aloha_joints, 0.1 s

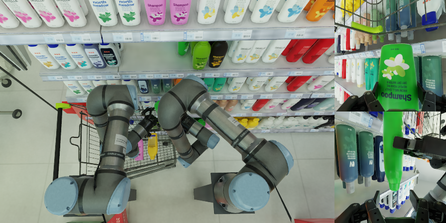R joints -49 -186 -111 118 100 178, 438 -41 -123, 63 77 1, -77 63 -3, 65. L joints -91 -192 -103 101 52 -172, 470 -3 -229, 75 -63 -19, 64 77 -1, 75. Camera -4 -48 948, 37 1 -93, -2 -100 -1
[-1.592, -3.353, -1.797, 1.771, 0.905, -3.009, 0.85, -0.857, -3.251, -1.940, 2.068, 1.743, 3.113, 0.74]

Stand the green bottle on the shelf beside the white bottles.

[-1.592, -3.353, -1.797, 1.771, 0.905, -3.009, 0.40, -0.846, -3.237, -1.915, 2.032, 1.732, 3.112, 0.74]
